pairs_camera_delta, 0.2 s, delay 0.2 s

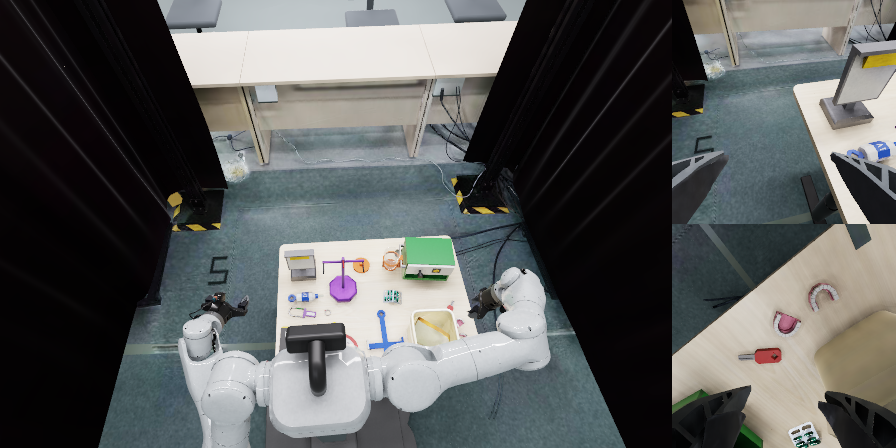R 500 307 1309, -29 48 83, -57 61 -55, 56. L -363 259 1263, 16 -31 94, 98 14 -12, 79. Camera 1414, -2 -56 -83

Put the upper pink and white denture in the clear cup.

R: position x=+13 y=+64 z=+50 rotation rx=+8.3 ry=+5.5 rz=+14.3 grip=+1
